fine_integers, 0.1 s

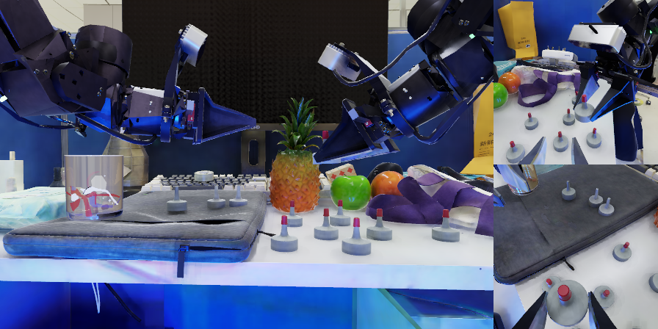R 408 -116 112, 50 69 -53, 81 -59 -1, 32. L 421 -15 154, 19 -98 -8, -98 -19 2, 21. Camera -25 -14 116, 100 -1 -3, -1 -100 0
40755,-11627,11197,-21548,-10867,-11880,3187,42109,-1461,15390,14150,-11507,12904,2135

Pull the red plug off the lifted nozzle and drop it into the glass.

41730,-7273,12237,-19818,-12482,-11154,0,42107,-1459,15383,14149,-11508,12898,2230
